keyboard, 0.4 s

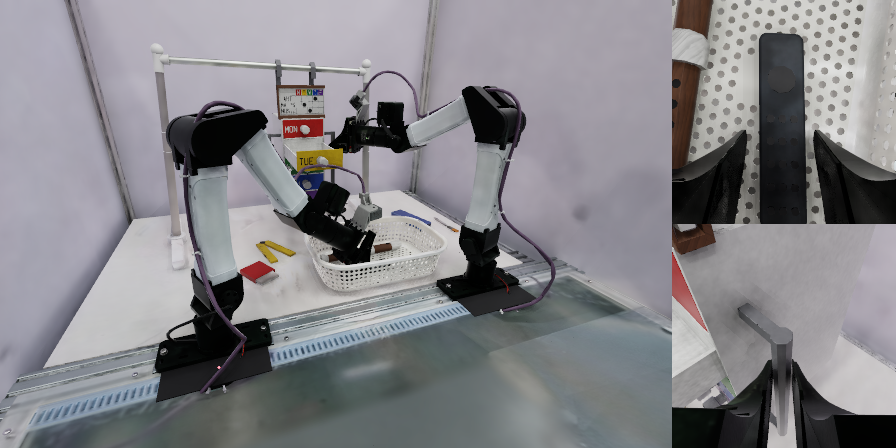R -9 170 999, -90 -1 44, 44 0 90, 12. L 70 422 703, 71 58 39, 48 0 -88, 49. Camera 456, 0 40 91, 100 0 0

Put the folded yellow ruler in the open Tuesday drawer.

R> x12 L> a15 r59 s4
